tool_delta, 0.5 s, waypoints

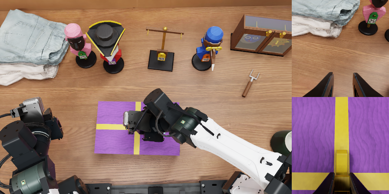R -25 775 169, -60 80 8, 3 -8 100, 16. L -293 694 193, -17 57 80, 98 -1 21, 22. Camera 899, 0 94 33, 100 0 0

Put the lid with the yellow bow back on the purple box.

R498499503501500500484 L500500500500500500501
